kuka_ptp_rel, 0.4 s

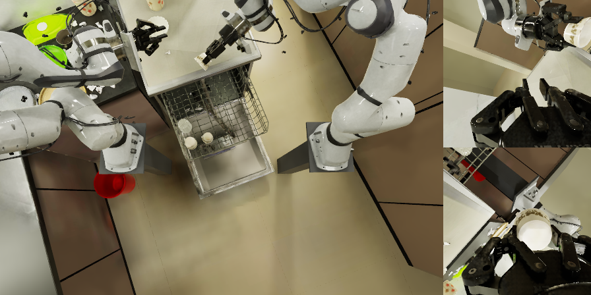R joints 6 39 41 -112 61 124 -85, 303 94 161, -60 73 -33, -64 -19 74, 58. L joints -48 -40 33 -171 -122 151 39, 363 246 264, 52 -81 -28, -51 -3 -86, 26. Camera -254 28 1129, 18 -1 -98, -1 -100 0

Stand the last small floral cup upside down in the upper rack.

R: PTP_REL {A1 6.86, A2 -5.52, A3 -3.76, A4 -4.53, A5 -8.59, A6 4.87, A7 12.49}
R: GRIP(18.5)
L: PTP_REL {A1 -2.04, A2 -0.40, A3 2.10, A4 0.36, A5 -0.28, A6 1.13, A7 1.19}
